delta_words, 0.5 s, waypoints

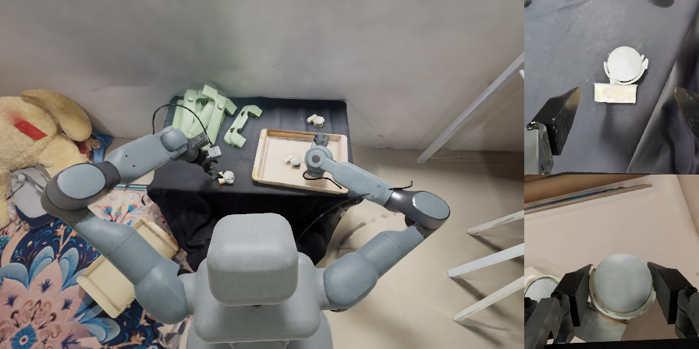R 237 1056 663, 16 82 54, 96 0 -29, 48. L -181 1039 587, 40 91 15, 36 0 -93, 77. Camera 1525, 0 88 48, 100 0 0

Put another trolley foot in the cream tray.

R right 4 down 32 near 15 tipaway 0 close 16 L right 0 tipaway 0 close 1
